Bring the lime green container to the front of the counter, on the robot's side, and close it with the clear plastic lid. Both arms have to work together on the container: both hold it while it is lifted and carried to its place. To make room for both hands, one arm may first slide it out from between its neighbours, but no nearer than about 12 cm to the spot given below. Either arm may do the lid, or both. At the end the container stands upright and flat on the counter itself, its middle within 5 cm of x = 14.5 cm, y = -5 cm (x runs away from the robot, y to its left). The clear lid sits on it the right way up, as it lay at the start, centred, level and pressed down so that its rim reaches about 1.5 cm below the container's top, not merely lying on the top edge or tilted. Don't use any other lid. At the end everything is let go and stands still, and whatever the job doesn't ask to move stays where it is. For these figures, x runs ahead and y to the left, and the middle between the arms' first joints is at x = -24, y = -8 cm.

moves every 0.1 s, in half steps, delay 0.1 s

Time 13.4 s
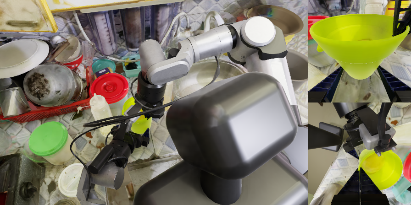C554 R490670344486599492426495567003e561588358 L480692351533537587594499465094e450675227

R481522462502500501500 L481522467502502501500
R489536479e484530507 L490536482
R494544491e490538512 L493544493
R499536494 L498536499
R498524499 L497522501
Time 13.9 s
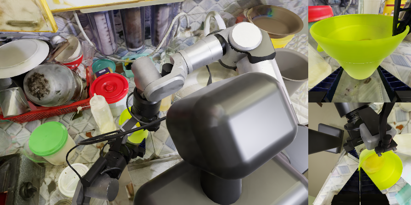C554 R488678337486599492426495567003e555592358 L477700345534537587593500464094e447671219

R498512499 L497512501
R498508499 L497508501
R498506499500500500527 L497506501500498500514
R498506499500500500527 L498504499500498500510
R497500501499500502518 L499504497498500499507
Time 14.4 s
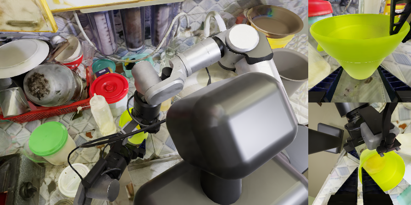C554 R488681337486599492426495567019e555593358 L477702345533536587593500464099e447671219

R496498500
R494496501
R494496501
R494496501
R494496501
R494496501
R494496501
R496496502
R496496502
R497498501
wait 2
R498498503
R498498503
R499488502 L496500491
R501480503 L493498481
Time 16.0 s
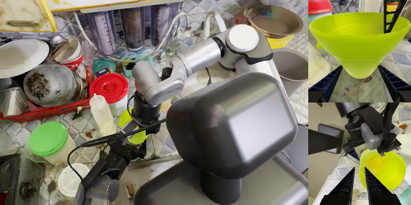C554 R488681337486599491426495567029e555593358 L477703344534536587593500464103e447671218

R504460505 L487496464
R507446507 L481494451
R503454507 L476492456497498501500
R501470506 L471486470493498503500
R502486501 L460470482485500505500
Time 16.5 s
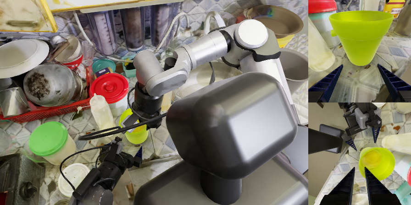C554 R489672338486599492426495567029e558589358 L472702335533538586593499465103e442663211

R499492502 L449460484477502507500
L433438479471504512500
L424428466464506513500
R492494497496500502500 L426424453464510513500
R485490493495500504500 L431430440464512513500
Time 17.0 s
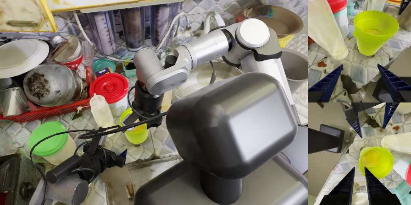C554 R489670337485599491426495567029e558589358 L457690327533563571592495462103e428646213

R467486481487500509500 L439442421466512512500
R451484469480500513500 L446446409472514511500
R436490460476502516500 L456468401476510508500
R427500451473504516500 L460482399482504505500
R425518450474504515500 L462508398491496504500
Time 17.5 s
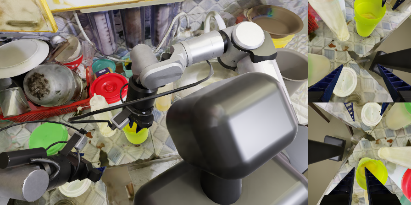C554 R477667330475594477427497568029e555592358 L444678304533581548588491453103e422624208

R430532454478506512500 L459524403498486503500
R434544454485508509514 L447554419508468503500
R437550458487508509514e459562493 L432574439517454503500
R500500500500500500508 L500500500500500500500
R500500500500500500500 L500500500500500500500
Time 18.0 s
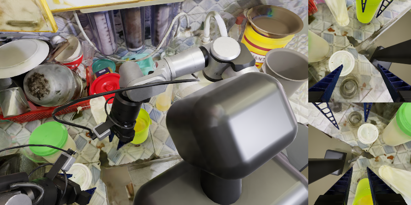C554 R462675320466587465430501571042e546603357 L438680290529584547591492458103e430628196

R483502497 L515494495494502494500
R494516487 L505490503
R500502504
hold
hold
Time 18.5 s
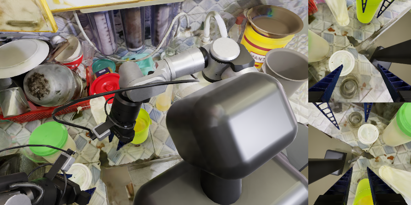C554 R461675319465587465430500571043e546604357 L438680289530584546590490458103e430628196

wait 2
L501502503502498501500
L500504504503496502500
L497508508505490503500
L495512511508484503500
L496512514510482504500
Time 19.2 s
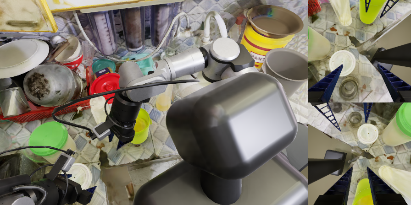C554 R461675319465587465430500571043e546604357 L438681290526583549593492463103e432630195

L498514515510480504500
R495504497 L495516511511480502500
R490510494499502502500 L494518506509482501500
R478522486498504503516 L487522499509482501500
R470530481495506504516 L483524494511482502500
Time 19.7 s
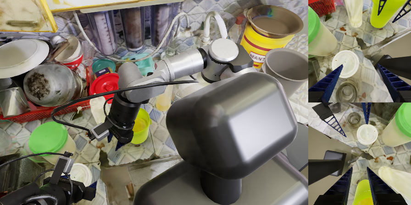C554 R459676319464587466431500572046e545605357 L435685293514579560598497480103e439637190

R464536475495506504522 L475532484511482502500
R462538478495508504514 L469534478511484502500
R460538477495508504520 L466536476507484500500
R459536479497508505513 L465534473507486500500
R459536479497506505514 L468532473504492500500
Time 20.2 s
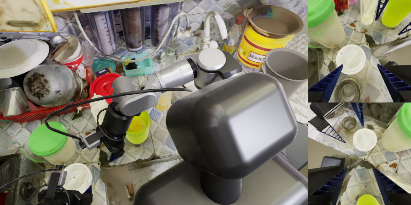C554 R449685313458584465435500576079e539611354 L428693289504573568600500494103e451644184

R458536481495506504508e472540480 L470530472503492499500
R457536482495506504510e472542477 L478522482
R455534481495506504507 L487516487
R457532482497506505509 L492506495
R460532484497506505506 L497502498
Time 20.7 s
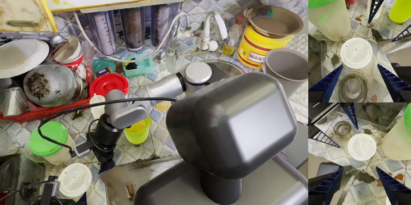C554 R438694308453580464439499579096e532620348 L423698284501572569600500498103e456646182

R471524489496504502506
R483516494
R491506499
R496500495
hold
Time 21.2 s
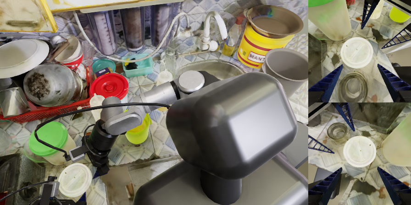C554 R433699307451579464441500581103e528624344 L422698284501572569600500498103e456646182

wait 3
R498504496 L497506498
R496510495 L494512498
R492524495499502502500 L489522498
R490534494 L484530499
R495534497 L488530500
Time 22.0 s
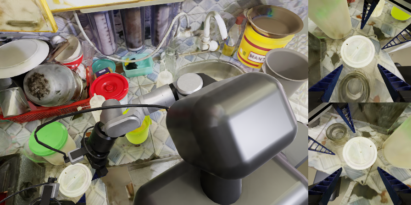C554 R431702305450578464441500581103e527626343 L421702284501572569600500498103e457647182

R496528502 L493526500
R500520504 L496516502
R501514503 L496510502
R497506501500500500483 L498506506500500500484
R497504498500500500483 L498504506500500500484
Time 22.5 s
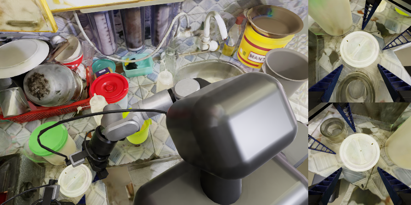C554 R430707305450578464442500581100e526629341 L420707284501572569600500498100e457649184

R494502494500500500490 L501500510500500500490
R494502491 L503500511
R495500490 L508498514
R495500485 L512498515
R495500485 L513498513
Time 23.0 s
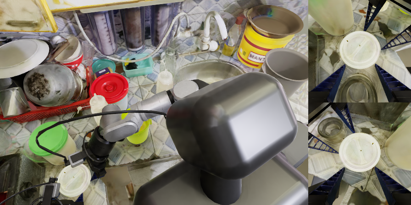C554 R429707305450579465442500582087e525630339 L419707285499573569600501500088e456650184

R498500485 L514496511
R498498485 L515496510
R498498485 L515496510
R498498485 L515496510
R498498485 L515496510
R498498485 L515496510
R498498485 L515496510
R503490488 L516488508
R507480488 L520478506
R512460489 L525458506
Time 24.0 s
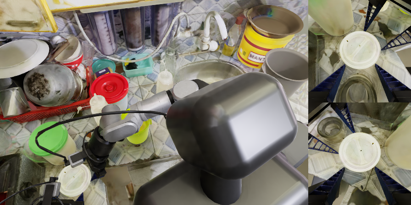C554 R430707305450579465443500582088e525629340 L419707285500573568600501500088e456650184

R515446488 L528446508
R511452490 L524452508
R506464487 L519466507
R501480487 L515482507
R499488487 L510490506
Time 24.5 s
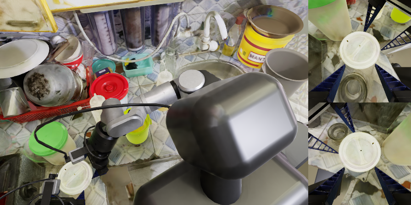C554 R433699305450579465443500582088e528623344 L423698285500573568600501500088e456647183

R496492488 L510494506
R496492488 L510494506
R496492488 L507494507
R496492488 L507494507
R496492488 L507494507
R496492488 L507494507
R502492494 L513496513
R507492500499500502500 L519496519
R520492513499504502500 L531494534503508499500
R530492524500506500500 L538490545504510498500
